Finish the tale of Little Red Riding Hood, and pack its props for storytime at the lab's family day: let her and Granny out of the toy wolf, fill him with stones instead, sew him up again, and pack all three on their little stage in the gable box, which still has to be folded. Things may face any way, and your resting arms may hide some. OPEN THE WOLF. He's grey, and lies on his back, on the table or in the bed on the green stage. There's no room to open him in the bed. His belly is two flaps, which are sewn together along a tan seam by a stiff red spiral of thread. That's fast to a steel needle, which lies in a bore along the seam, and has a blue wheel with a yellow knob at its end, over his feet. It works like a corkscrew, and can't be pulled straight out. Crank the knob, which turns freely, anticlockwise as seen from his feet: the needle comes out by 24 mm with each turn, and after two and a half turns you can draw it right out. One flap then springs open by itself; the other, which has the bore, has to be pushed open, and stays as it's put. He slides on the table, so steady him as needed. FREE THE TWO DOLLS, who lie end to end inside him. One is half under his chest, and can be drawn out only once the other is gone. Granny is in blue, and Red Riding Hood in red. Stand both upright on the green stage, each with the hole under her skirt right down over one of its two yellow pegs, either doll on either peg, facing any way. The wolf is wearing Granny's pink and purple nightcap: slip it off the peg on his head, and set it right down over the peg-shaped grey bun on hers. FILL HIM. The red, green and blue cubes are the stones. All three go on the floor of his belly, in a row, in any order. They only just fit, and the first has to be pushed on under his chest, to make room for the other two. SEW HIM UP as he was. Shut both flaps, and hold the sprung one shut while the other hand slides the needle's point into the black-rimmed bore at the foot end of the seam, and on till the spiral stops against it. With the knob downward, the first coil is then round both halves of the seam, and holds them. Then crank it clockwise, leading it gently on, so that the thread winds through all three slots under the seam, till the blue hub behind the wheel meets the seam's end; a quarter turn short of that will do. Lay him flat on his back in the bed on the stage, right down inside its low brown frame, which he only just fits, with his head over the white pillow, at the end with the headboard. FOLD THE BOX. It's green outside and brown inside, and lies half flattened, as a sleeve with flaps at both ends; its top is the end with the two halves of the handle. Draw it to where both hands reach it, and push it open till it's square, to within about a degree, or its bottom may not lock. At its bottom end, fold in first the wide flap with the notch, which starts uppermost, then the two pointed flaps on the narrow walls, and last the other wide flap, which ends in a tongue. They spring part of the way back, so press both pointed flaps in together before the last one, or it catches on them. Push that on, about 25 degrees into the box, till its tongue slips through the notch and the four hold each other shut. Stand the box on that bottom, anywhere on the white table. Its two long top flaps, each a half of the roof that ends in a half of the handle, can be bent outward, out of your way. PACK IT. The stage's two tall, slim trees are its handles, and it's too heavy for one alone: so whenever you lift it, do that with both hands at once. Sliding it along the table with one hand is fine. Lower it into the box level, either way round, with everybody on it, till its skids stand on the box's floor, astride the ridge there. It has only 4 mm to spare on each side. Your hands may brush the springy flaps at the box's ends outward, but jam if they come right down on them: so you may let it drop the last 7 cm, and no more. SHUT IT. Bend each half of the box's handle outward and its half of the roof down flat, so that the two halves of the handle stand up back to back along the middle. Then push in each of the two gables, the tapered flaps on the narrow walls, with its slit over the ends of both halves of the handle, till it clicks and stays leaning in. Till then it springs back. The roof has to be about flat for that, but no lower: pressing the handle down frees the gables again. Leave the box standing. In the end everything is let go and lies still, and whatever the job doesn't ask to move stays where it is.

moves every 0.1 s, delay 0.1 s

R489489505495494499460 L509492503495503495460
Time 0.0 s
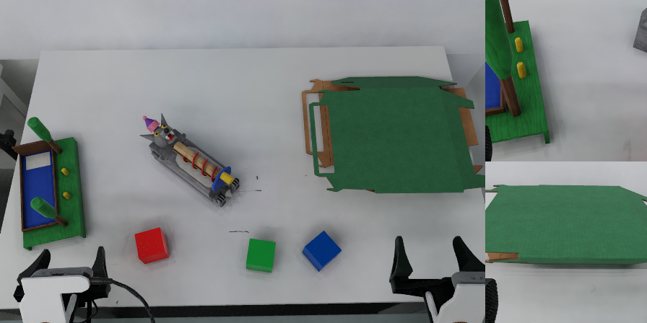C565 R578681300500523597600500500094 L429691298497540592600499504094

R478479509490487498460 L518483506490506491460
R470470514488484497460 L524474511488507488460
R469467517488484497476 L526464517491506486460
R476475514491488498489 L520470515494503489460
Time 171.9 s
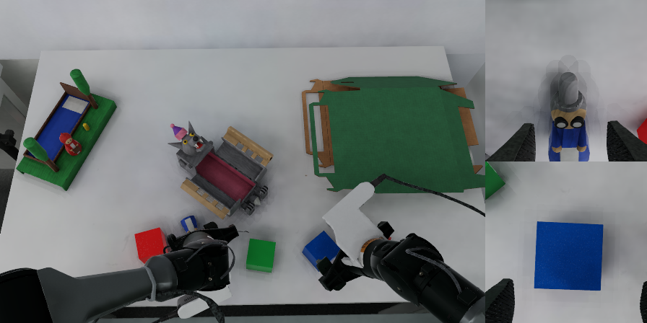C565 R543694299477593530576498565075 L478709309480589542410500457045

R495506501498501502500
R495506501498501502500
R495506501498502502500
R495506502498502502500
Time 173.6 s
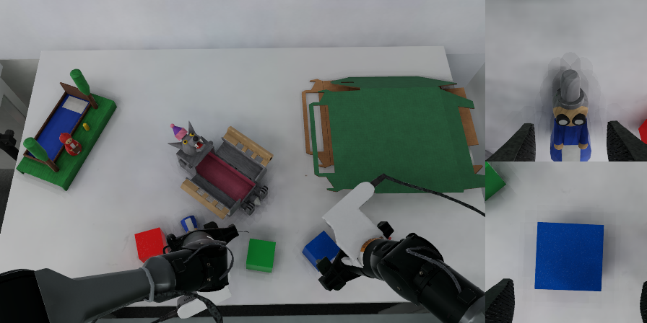C565 R543694299477593530576498565075 L478709309481589543409501458045

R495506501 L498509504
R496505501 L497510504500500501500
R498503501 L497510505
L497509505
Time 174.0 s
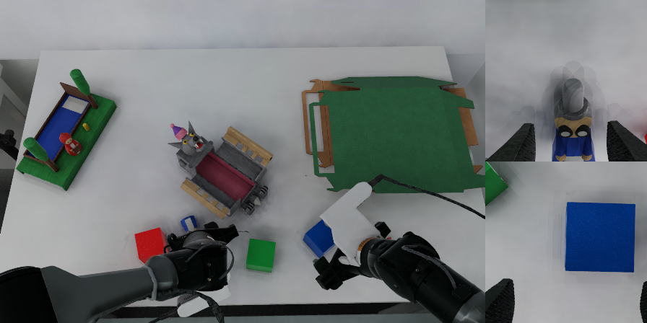C565 R542695299476593529577500564075 L478711310482588543409501459045

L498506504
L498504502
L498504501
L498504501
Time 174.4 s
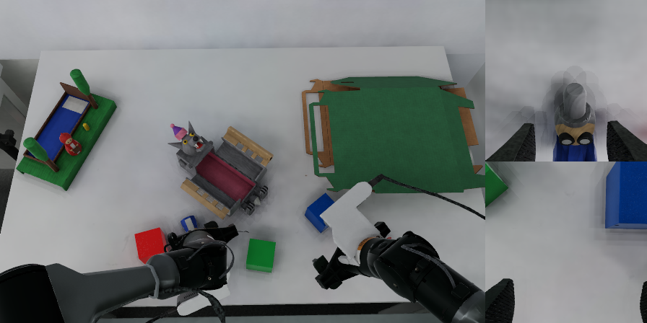C565 R541695299476593528577500564075 L478712310482588543409501459045

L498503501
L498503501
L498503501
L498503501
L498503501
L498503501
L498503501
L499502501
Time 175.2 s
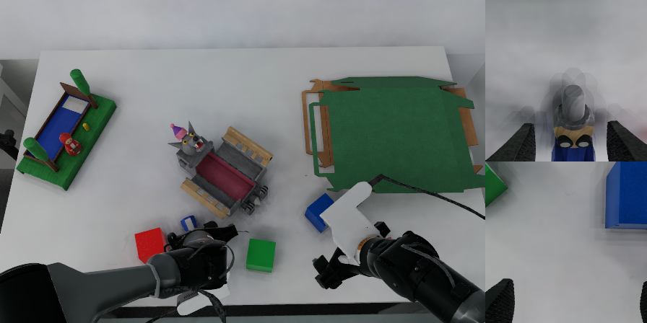C565 R541696299476593528577500564075 L477712311481588543409501459045

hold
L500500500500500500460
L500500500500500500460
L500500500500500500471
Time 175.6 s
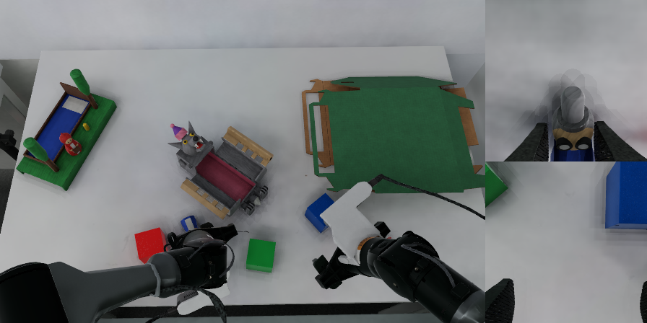C565 R541696299476593528577500564075 L477713311481588543409500458025

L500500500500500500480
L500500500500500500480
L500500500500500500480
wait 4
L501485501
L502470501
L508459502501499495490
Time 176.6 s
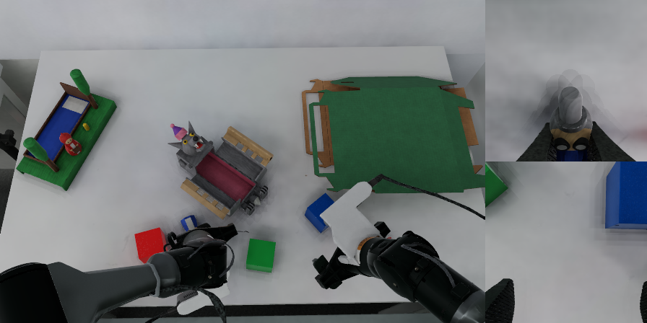C565 R541696299476593528577500564075 L477711311481588543409500459021

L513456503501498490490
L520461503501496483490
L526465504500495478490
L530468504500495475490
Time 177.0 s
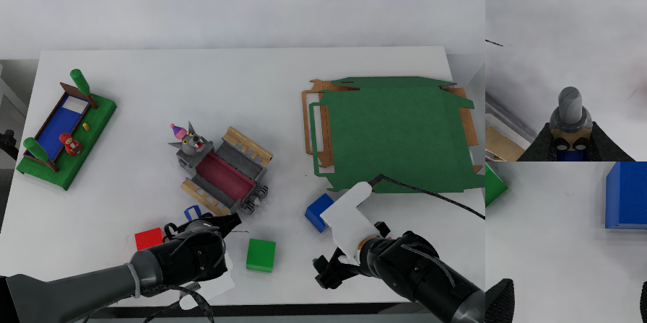C565 R541696299476593528577500564075 L481699312489590543411511456020

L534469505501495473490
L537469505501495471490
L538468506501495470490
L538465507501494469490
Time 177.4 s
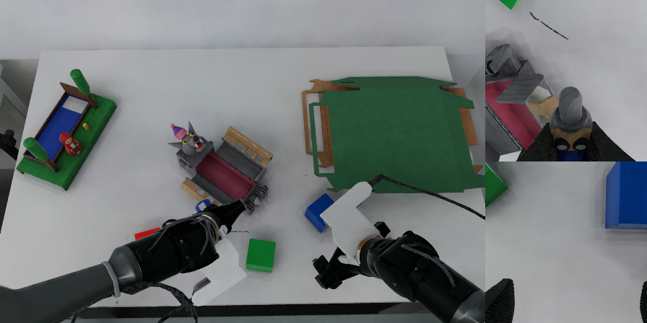C565 R541696299476593528577500564075 L488692312507590542419530449020

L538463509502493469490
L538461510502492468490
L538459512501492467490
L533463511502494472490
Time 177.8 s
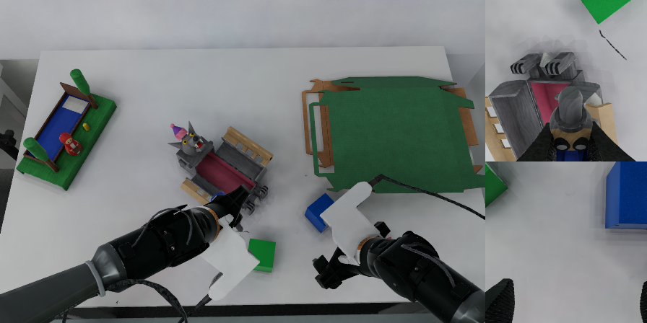C565 R541696299476593528577500564075 L496685314526587543434548442020

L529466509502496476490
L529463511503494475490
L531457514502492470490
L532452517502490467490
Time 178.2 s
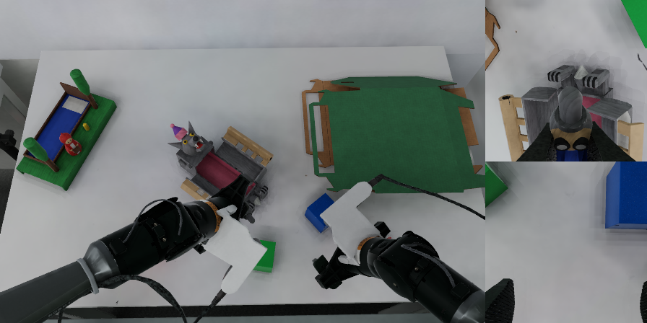C565 R541696299476593528577500564075 L501681316537582543447557437020

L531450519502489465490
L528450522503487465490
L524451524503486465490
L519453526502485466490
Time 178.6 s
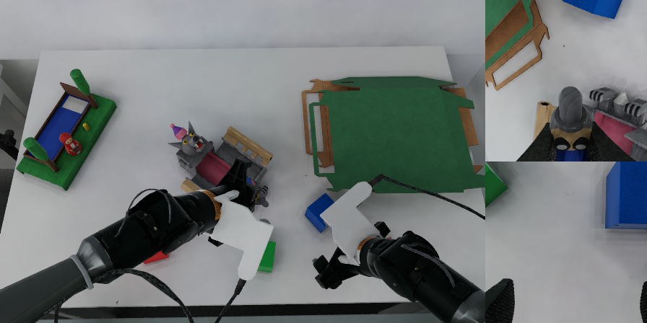C565 R541696299476593528577500564075 L506675320550573546471565430020

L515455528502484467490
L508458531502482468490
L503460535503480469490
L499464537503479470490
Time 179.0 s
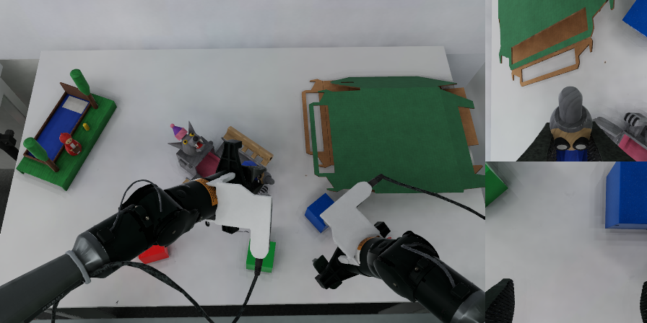C565 R541696299476593528577500564075 L508670326558562553499566425020

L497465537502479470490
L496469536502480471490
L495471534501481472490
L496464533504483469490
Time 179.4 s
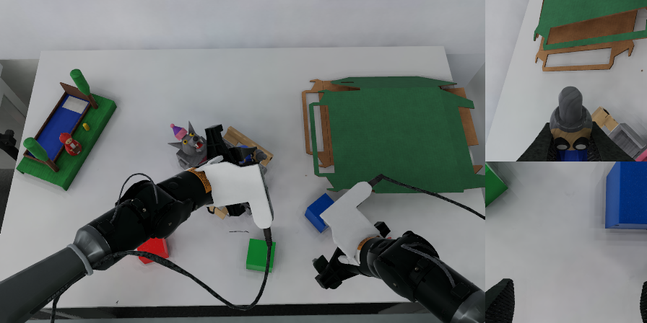C565 R541696299476593528577500564075 L506669334557554562527559424020

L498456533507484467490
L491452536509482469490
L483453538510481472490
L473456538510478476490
